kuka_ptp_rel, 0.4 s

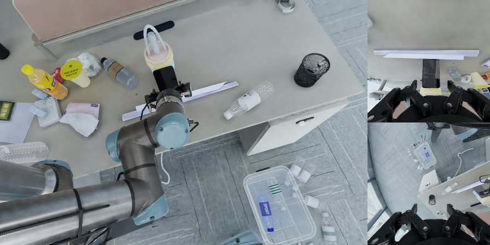R joints 45 -128 109 -94 -70 -41, 371 -358 434, 50 -1 -87, -1 100 -2, 88. L joints 35 -85 129 -139 -40 -84, 525 146 154, 65 40 -64, -52 85 0, 88. Camera 215 -89 788, 30 21 -93, 28 -95 -13

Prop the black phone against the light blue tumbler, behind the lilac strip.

END
